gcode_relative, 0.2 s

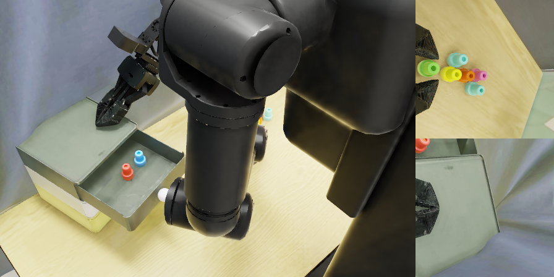R 397 231 225, 8 80 -60, 100 -9 0, 0. L 257 -137 32, 40 -58 -71, -82 -58 1, 30. Camera -260 492 972, 47 -43 -77, -67 -74 0

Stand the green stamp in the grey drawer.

T2 G91 G1 X0.0 Y1.7 Z-0.2 A0.0 B0.0 C-0.4 S3.8
